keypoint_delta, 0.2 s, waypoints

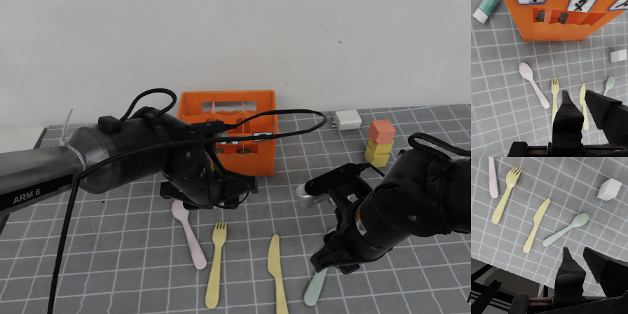R 141 469 225, -7 98 18, 91 -1 42, 31. L -41 459 314, 21 94 27, 98 -19 -11, 32. Camera 568, -3 74 67, 100 4 0

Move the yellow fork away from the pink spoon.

R500500500496500498504500502 L507527460458522451465507448
